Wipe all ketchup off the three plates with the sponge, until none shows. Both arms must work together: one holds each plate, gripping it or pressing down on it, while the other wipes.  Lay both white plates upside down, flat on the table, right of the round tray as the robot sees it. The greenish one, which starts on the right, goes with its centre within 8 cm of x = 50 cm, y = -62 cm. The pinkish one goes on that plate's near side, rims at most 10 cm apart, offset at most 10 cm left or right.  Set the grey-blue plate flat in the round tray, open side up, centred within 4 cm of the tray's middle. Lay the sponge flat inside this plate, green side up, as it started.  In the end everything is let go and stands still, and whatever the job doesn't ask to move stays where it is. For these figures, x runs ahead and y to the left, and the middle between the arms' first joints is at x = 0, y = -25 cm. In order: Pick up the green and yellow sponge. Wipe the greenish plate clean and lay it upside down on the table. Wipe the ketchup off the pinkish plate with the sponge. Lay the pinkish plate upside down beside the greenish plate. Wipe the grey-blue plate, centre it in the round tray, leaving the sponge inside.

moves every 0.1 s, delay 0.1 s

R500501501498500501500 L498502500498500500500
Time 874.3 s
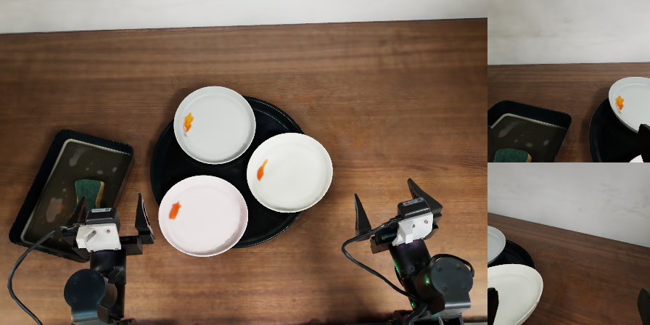C568 R553678306475505597596487526095 L436681299490513599599504509095

R499503502496500502500 L496504500496500499500
R498505504491499504495 L492508501491499499500
R497503506489498506495 L490509502488500498500
R495499508486498509493 L487507502484500498495
R493495509485497511494 L485503503483501498495
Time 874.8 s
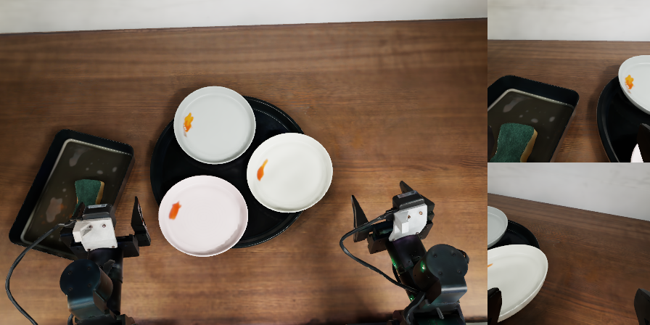C568 R552686307473523594596496528088 L431689298487531594599501514093

R493495510484497513493 L484503505482503499493
R493497511482497513494 L484505506481503499493
R492499511482497513493 L484505506481504500493
R491498511482497513494 L482504507482504500493
R491498512482497514493 L479504508482503501493
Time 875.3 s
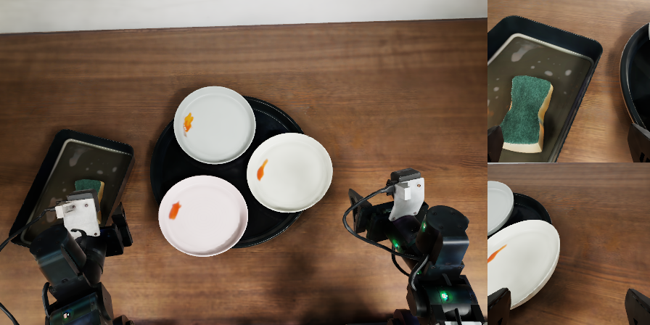C568 R551691311467548582594518527076 L424697298489563577599498516080

R491497513483497514494 L478505509482503501494
R491497513483497514493 L476505509481502501493
R491496514483497513494 L473506509481501502495
R491497515483497513493 L473505509484501503495
R491497515483497514494 L474502509486501504500
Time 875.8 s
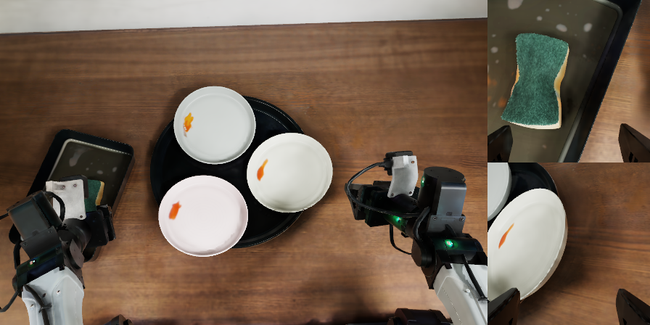C568 R549697315458567561590540518063 L417704299495586552599496516070

R491498515483497514493 L478499507491501504500
R491498516483497514493 L481497508494500504500
R491498517483497514493 L486494507498500504500
R491499517483497514494 L489492507500501504500
R491499517485497513493 L491491506502501504500
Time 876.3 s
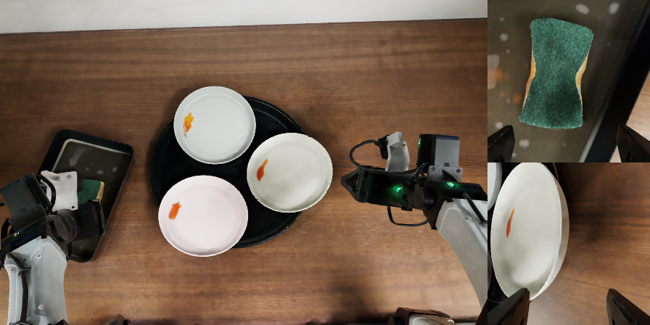C568 R546702318446576536582557503051 L414706299495591541599498516069

R492497516488497512494 L491491507502501503500
R494495515491498510500 L491491507502501503500
R496493513497498508500 L491491507502501503500
R497493512498498507495 L494493505
R496495511496498507495 L496496503
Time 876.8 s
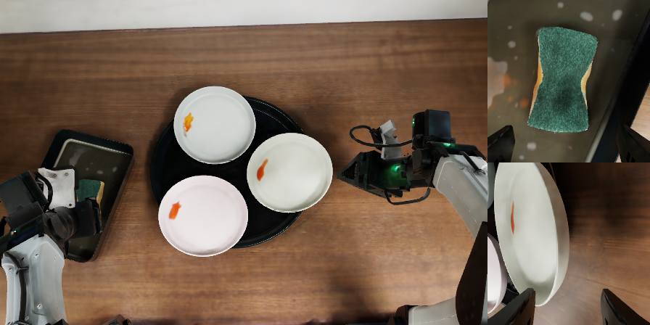C568 R545705321438576520576565492043 L412705301493590543599500515069

R496497512494498507500 L498498501
R497497512496498507500
R497495512498498507500
R498493510501499505500
R499492509503499504500
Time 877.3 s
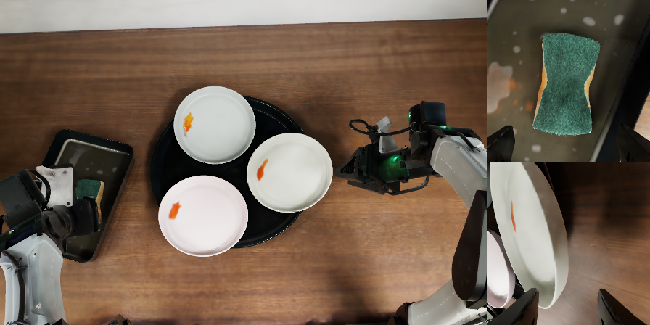C568 R544707323434574512572567485041 L411704301493590543599501515069

R499492508504499503500
R499492508504499503500
R500492508503499503500
R500494506503499502500
R500497503
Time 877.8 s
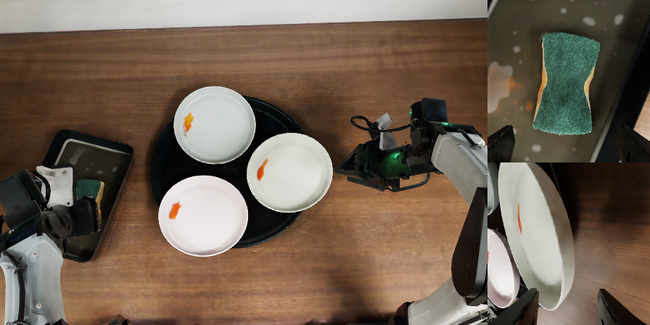C568 R544705324432572513571569487041 L411704301493590543599501515069

hold
hold
hold
hold
R496504501 L499506504500501500500
R493508501500500501500 L498511507500503500500
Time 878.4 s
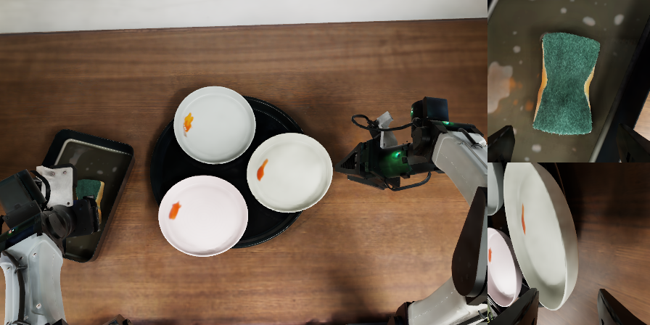C568 R543705325432572513571570488041 L411705301493590542599501515069

R487514501 L496521512500506500500
R483519497497501502500 L497525514501508500500
R479521492495501502500 L500526513500509499500
R484517489493501501500 L504517507500507499500
R486516489494501501495 L505515505500506498500
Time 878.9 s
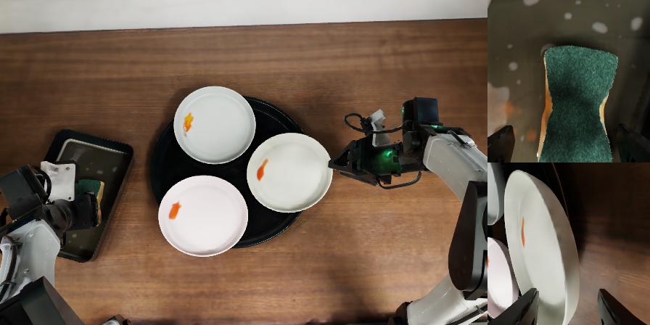C568 R540709328431570516570571491041 L408713306494591542600502509069

R487515491495501501495 L505513507502505499500
R486517490494500500500 L505515507501504498500
R487516489494500500500 L507514505500504498500
R489514490495501500500 L508514503500504498500
R491513490495501500500 L507511504501504499500
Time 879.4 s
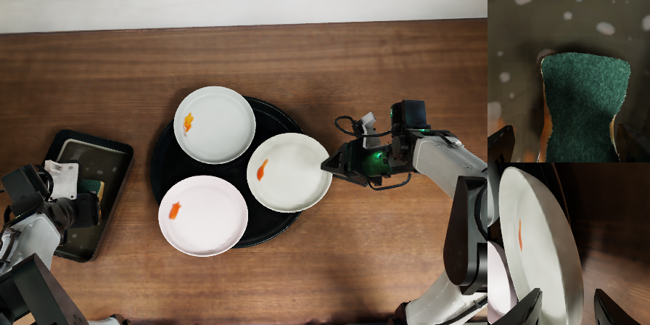C568 R537712329431570517570571491036 L407717309495590543600502507069

R490513490495501500500 L507511503500503499500
R489514490495500500500 L508512502500503498500
R490514489495500500500 L508512502500503498500
R492512489495500499500 L509510501500503498500
R494510489495500499500 L509507499500503499500
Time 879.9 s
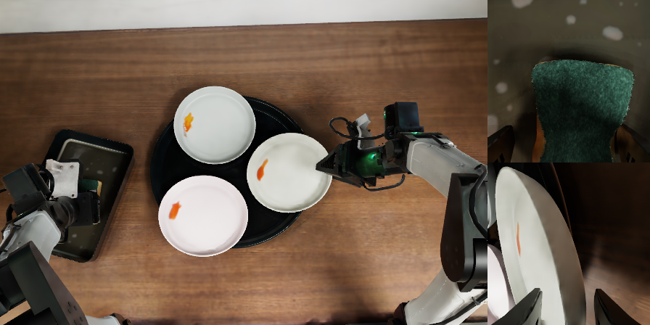C568 R535714329430570516569571491036 L407719310495590543600502507069

R495509489495500499500 L509506499
R496509490496501499500 L509506499
R496509490496500499500 L510506498499503499500
R496508489496500499500 L510507496498502498500
R497506492496500499500 L508506496
